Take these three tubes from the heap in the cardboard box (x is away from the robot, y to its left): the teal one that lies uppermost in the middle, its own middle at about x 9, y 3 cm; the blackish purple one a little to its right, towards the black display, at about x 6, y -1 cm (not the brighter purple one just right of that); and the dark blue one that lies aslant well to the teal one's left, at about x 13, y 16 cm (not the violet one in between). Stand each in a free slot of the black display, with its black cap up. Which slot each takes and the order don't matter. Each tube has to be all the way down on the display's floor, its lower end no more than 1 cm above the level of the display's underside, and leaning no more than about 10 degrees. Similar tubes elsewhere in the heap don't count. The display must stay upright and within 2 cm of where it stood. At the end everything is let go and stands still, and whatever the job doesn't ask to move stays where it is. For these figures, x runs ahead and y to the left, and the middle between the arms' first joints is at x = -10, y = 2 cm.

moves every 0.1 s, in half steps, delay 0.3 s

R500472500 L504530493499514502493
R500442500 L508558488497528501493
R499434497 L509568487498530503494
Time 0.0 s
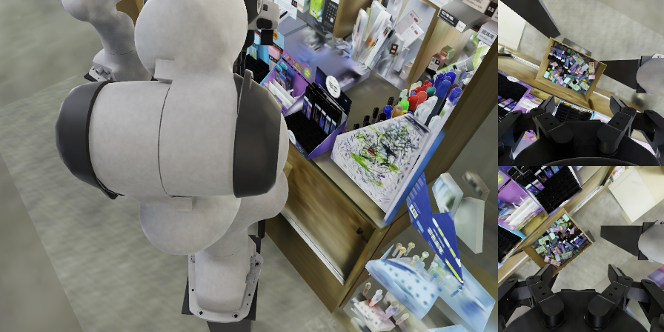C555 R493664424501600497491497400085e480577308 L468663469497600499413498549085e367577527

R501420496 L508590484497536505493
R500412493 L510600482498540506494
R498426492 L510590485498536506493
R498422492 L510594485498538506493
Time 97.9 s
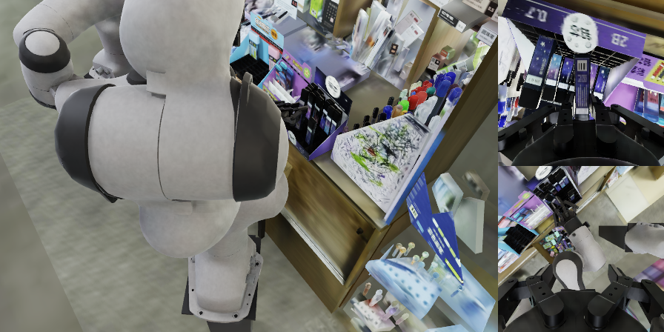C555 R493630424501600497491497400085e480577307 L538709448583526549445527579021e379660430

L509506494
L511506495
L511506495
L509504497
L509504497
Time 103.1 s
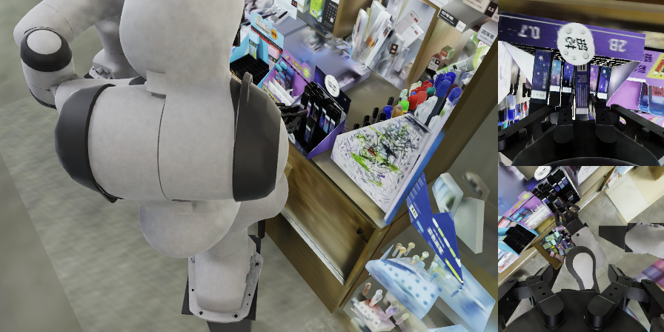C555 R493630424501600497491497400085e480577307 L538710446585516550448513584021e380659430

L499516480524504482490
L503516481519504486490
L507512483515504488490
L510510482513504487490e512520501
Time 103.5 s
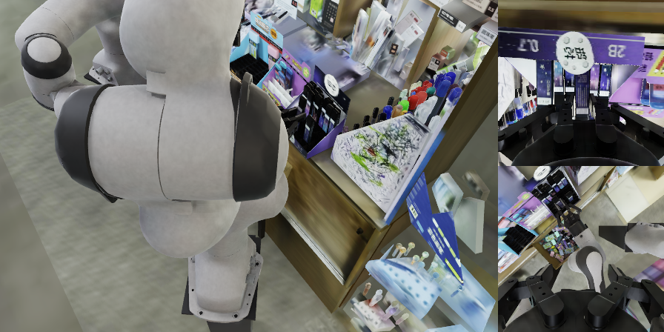C555 R493630424501600497491497400085e480577307 L537712445586506550449506586021e378664431

L510510482511504488490e516510498
L510514482508502488490
L511514483504500493490
L514506483502500494490e523496494
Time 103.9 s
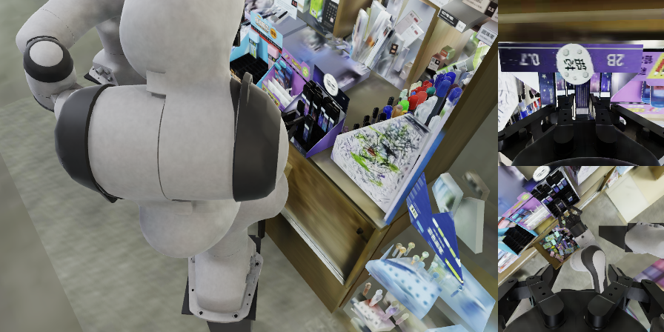C555 R493630424501600497491497400085e480577307 L536714444587501550450501587021e378665431

L514504483e521494495
L513504485
L513504485
L513504485
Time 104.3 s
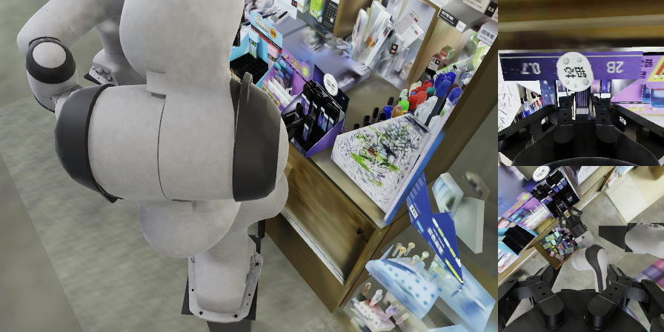C555 R493630424501600497491497400085e480577307 L536716444587495549451499587021e379666431

L513504485
L513504485
L512504486
L510504485
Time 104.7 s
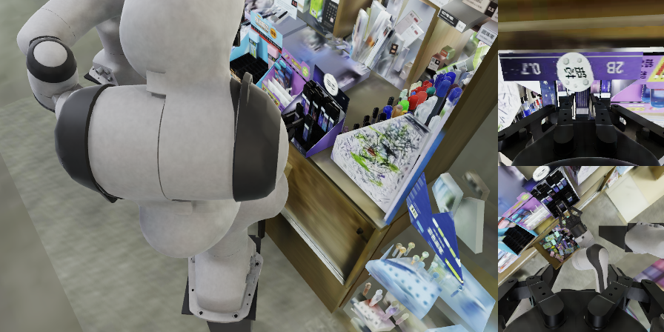C555 R493630424501600497491497400085e480577307 L536716444587495549451499587021e380665431

L507504486
L505502486
L505504486
L505504486
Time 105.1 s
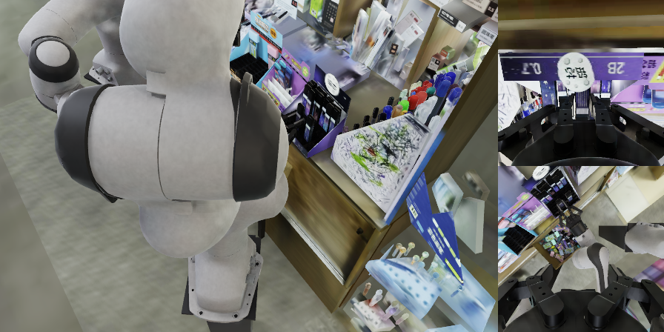C555 R493630424501600497491497400085e480577307 L537716444586494550450500586021e381665431

L504502483
L506502480
L506502477
L507502476e523464491
L506502473e527456489
L505500475
L502502479
L501502481
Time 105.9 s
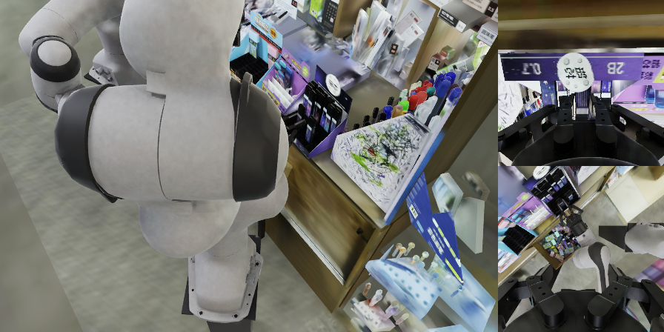C555 R493630424501600497491497400085e480577307 L537716443587494549450500587021e382664430

L497502486e504486498
L496502488
L495502489
L495502489
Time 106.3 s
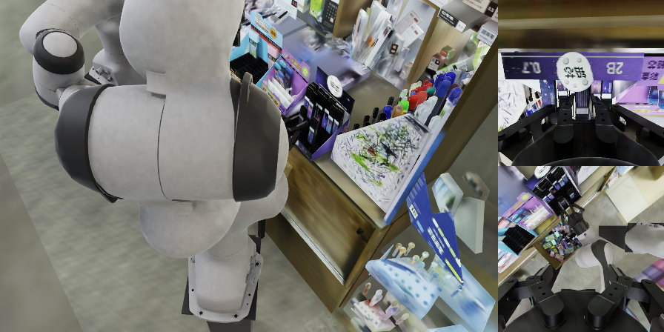C555 R493630424501600497491497400085e480577307 L538716441587495550450501587021e386659429

L495502489
L494502491
L494502494
L496502495
